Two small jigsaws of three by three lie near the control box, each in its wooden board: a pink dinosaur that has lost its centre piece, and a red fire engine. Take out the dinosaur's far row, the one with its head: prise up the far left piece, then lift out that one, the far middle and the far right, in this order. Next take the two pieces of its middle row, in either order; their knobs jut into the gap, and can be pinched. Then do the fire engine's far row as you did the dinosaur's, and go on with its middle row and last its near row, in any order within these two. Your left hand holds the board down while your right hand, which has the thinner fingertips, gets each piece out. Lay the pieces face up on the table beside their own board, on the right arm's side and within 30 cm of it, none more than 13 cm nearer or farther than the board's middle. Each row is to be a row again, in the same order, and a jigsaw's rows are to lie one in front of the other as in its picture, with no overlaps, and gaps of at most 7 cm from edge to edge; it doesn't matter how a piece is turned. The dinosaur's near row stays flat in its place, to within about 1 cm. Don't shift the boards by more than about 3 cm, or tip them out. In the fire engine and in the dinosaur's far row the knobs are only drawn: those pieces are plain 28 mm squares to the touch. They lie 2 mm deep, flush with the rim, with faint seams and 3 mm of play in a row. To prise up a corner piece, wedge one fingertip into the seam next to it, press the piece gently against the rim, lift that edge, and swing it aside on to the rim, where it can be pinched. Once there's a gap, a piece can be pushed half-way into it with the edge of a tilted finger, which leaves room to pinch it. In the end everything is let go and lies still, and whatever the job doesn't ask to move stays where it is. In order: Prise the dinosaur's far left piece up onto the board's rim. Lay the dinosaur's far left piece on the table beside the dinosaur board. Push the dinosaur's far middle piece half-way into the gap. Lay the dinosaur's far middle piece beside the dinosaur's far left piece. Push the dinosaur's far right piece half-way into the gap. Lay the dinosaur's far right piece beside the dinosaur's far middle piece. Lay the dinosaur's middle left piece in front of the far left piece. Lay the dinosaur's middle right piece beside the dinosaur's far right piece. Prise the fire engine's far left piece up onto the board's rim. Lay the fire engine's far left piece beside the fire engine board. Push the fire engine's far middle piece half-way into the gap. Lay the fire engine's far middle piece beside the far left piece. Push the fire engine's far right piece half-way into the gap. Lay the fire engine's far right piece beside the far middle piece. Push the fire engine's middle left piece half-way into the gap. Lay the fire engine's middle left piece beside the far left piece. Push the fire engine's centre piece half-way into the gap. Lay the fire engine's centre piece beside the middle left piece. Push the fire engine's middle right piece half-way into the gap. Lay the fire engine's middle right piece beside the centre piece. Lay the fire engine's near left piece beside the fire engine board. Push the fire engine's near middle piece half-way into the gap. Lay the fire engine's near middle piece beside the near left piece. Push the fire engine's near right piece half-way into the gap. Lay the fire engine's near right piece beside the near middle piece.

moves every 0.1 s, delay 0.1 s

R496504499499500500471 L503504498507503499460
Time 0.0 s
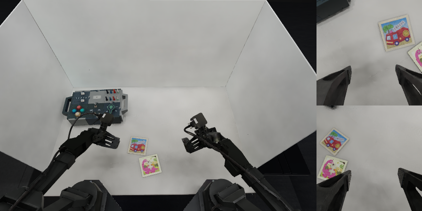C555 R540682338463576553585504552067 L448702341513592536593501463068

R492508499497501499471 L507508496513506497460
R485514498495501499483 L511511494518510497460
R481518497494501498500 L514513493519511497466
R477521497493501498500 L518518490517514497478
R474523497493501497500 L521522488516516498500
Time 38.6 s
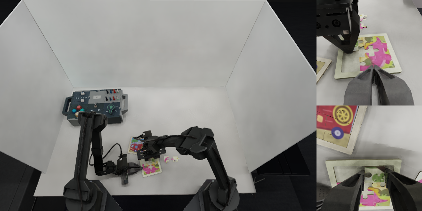C555 R498748332502600499597499525027 L486746319592536515516500401000

R522482502501504502500 L497517500498499506500
R534487502501506501500 L497517500498499506500
R529491503501505501500 L497517500498499506500
R530493502501505502500 L497517500498499506500
R535494500501504502500 L497517500498499506500
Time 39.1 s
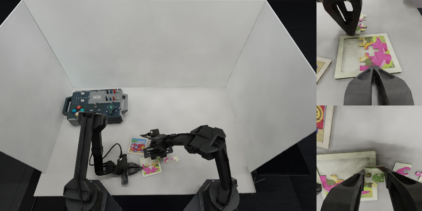C555 R507744332501600499598499520027 L486746319592536515516500401000

R538494501501505501500 L497517500498499506500
R540494501501506501500 L497517500498499506500
R540495500501506501500 L497517501498499506500
R539496500501506501500 L497517500498499506500
R540497499500506500500 L497517501498499506500
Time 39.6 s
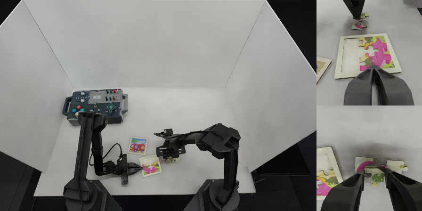C555 R524744333500600499599500512027 L486746319592536515516500401000

R539498499501505500500 L497517501498499506500
R537498498501505501500 L497517501499499506500
R526498499501503501500 L497517501499499506500
R521501498500503500500 L497517501498499506500
R517503499 L497517500498499506500
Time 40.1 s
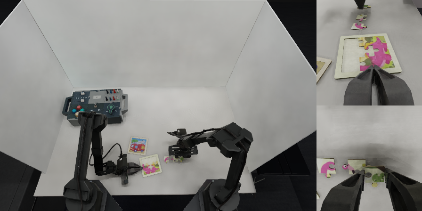C555 R539744333500600500600500504027 L486746319592536515516500401000

R517505498500502500500 L497517501498499506500
R516505497 L497517501498499506500
R512504497499502500500 L497517501499499506500
R509506495 L497517501499499506500
R506509495 L497517500498499506500
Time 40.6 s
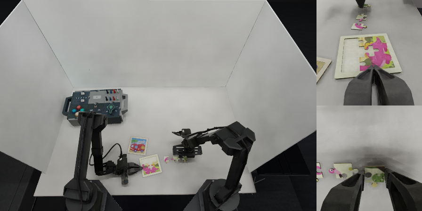C555 R544745334499600501600501502027 L486746319592536515516500401000

R504508495 L497517500498499506500
R503508495 L497517500498499506500
R503509495 L497517500498499506500
R503508496 L497517500498499506500
R503504496 L497517500498499506500
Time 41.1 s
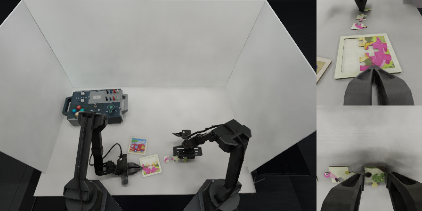C555 R544748334499600501600501501027 L486746319592536515516500401000

R503502497 L497517500498499506500
R503501497 L497517500498499506500
R503501497 L497517500498499506500
R503501497 L497517500498499506500
R503501497 L497517500498499506500
R503501497 L497517500498499506500
R503501497 L497517500498499506500
R503500497499500499514 L497517500498499506500
R503498497499500499512 L497517500498499506500
R502491497499500500507 L497517500498499506500
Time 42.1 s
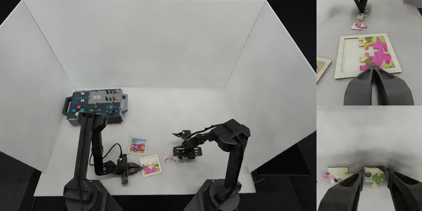C555 R545749334499600501600501502030 L486746319592536515516500401000

R502484497 L497517500498499506500
R494482497500508500500 L497517500498499506500
R487485496501516500500 L497517500498499506500
R475491495501519500500 L497517500498499506500
R468494495501518500500 L497517500498499506500
